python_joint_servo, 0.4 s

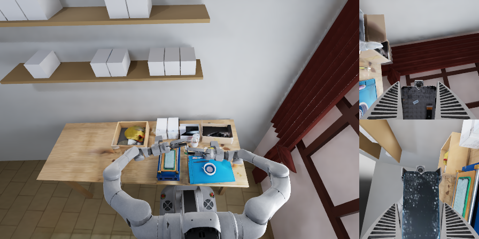R joints -10 -58 -112 -84 129 -32 56, 491 5 260, 13 99 2, 18 0 -98, 86. L joints 14 54 103 -69 -130 39 -58, 562 34 270, 24 -97 5, -17 0 98, 69. Camera -95 68 1306, 64 0 -76, -1 -100 -1
right.servo_j([-0.166, -1.014, -1.953, -1.458, 2.252, -0.567, 0.980])
right.gripper.move(0.086)
left.servo_j([0.242, 0.935, 1.804, -1.204, -2.267, 0.688, -1.014])
left.gripper.move(0.069)

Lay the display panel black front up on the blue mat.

right.servo_j([-0.167, -1.015, -1.953, -1.461, 2.256, -0.565, 0.974])
right.gripper.move(0.061)
left.gripper.move(0.058)
